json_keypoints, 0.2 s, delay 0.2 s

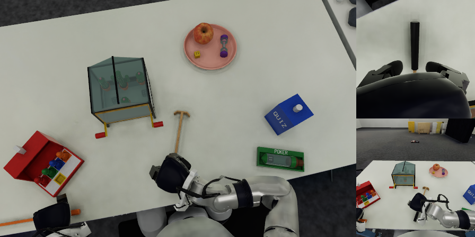R 238 18 58, 21 -6 -98, 33 95 1, 39, tips -20 59 132, -22 105 125, -47 35 52. L 177 361 15, 2 24 -97, 100 -5 1, 14, tips 20 75 129, 16 92 128, 49 36 55. Camera 181 6 755, 30 -5 -95, -18 -98 0
{"right": {"points": [213.2, 25.5, 175.2, 228.2, -9.6, 57.7, 247.4, 46.2, 58.2], "thumb": [-20.2, 59.4, 131.5], "index": [-21.6, 104.5, 125.3], "middle": [-47.4, 34.8, 52.2]}, "left": {"points": [174.0, 332.6, 131.2, 194.0, 360.3, 14.9, 159.7, 361.9, 14.5], "thumb": [19.8, 75.4, 129.0], "index": [15.6, 92.1, 127.9], "middle": [49.1, 36.2, 55.3]}}

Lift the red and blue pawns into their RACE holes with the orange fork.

{"right": {"points": [214.1, 25.1, 164.6, 227.9, -13.0, 47.0, 249.5, 48.7, 47.7], "thumb": [-20.1, 60.0, 131.4], "index": [-21.3, 103.6, 125.2]}, "left": {"points": [174.8, 332.9, 131.6, 207.1, 359.8, 15.2, 147.0, 362.6, 14.7], "thumb": [20.3, 69.6, 130.8], "index": [16.6, 95.4, 129.1]}}
